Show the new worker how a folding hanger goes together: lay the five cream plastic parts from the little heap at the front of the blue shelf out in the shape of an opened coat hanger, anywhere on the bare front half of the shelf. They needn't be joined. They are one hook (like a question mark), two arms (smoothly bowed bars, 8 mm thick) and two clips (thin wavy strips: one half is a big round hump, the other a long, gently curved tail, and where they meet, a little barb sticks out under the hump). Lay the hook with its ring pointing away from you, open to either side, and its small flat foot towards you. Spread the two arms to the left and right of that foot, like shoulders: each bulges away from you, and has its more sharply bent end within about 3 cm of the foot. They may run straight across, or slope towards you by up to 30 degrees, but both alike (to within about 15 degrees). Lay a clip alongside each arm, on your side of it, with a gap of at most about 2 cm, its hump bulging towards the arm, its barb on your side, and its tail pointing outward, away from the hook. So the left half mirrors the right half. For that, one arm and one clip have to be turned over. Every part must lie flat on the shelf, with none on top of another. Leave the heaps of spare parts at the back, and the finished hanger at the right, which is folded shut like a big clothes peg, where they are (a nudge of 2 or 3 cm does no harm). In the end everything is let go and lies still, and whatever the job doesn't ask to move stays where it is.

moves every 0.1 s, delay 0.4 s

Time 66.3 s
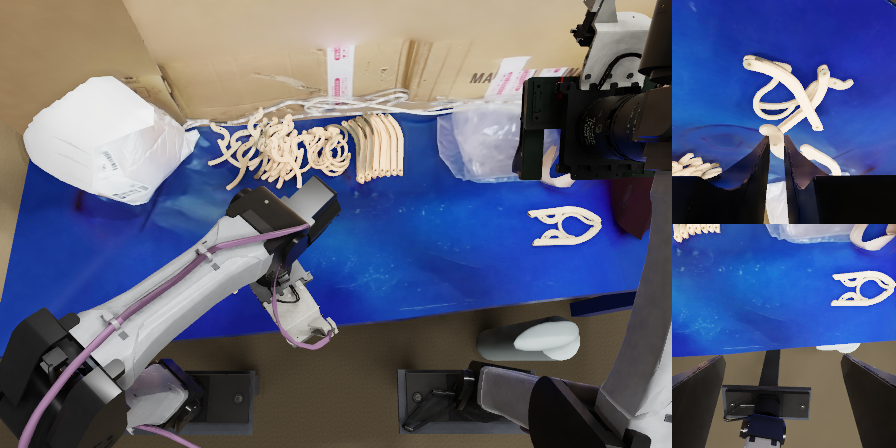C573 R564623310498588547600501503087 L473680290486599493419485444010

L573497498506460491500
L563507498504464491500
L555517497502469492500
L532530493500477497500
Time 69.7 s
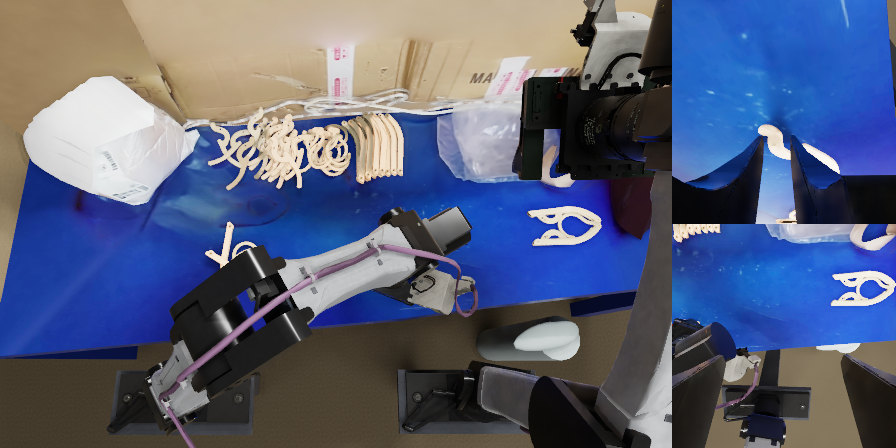C573 R564623310498588547600501503087 L513700289497600498466497406020

L462462506508446500500
L458479505507437501500
L459488503507433501500
L464490502508431500500
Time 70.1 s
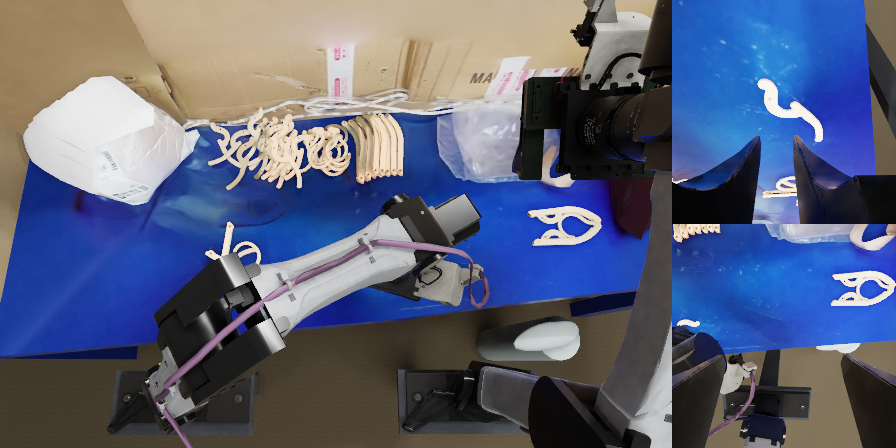C573 R564623310498588547600501503087 L512684289499600499483499401024

L466490501508430500500
L468489503509429499500
L470490503510429500500
L469491503510429500500
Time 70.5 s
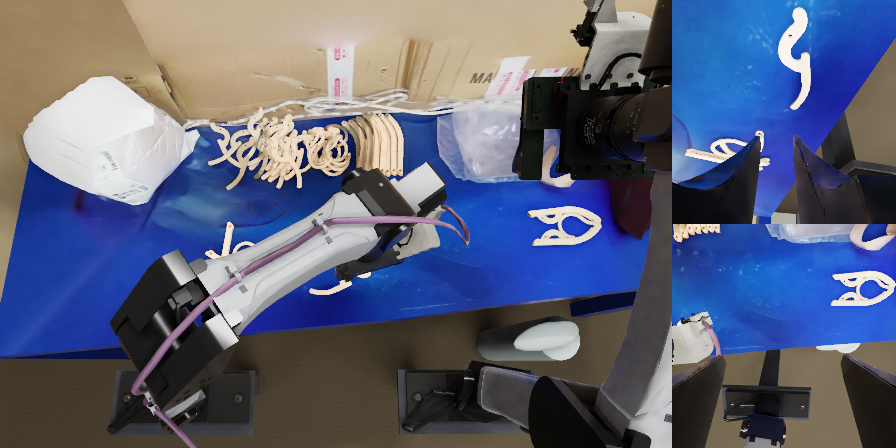C573 R564623310498588547600501503087 L498682290495600500546503411024

L470492504510430501500
L468493505511430501500
L467494505511430502500
L464494505511430502500
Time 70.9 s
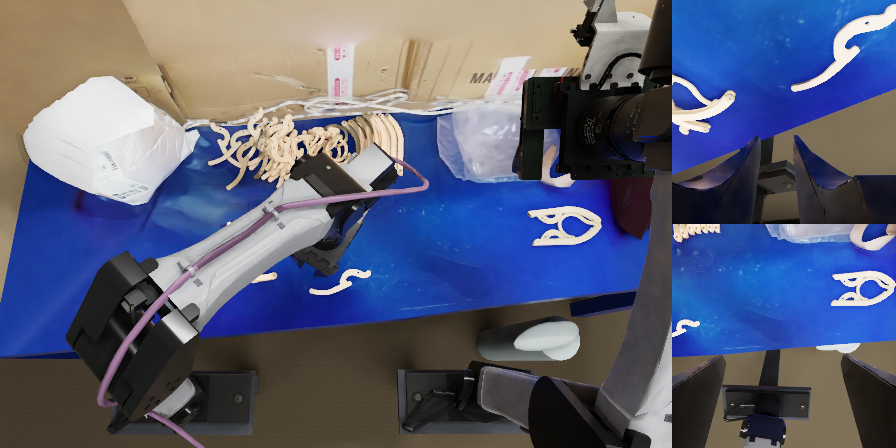C573 R564623310498588547600501503087 L488681290493600500593507463024

L462494506511430503500
L457497506511434503500
L453499505511438504500
L455508504509455505500
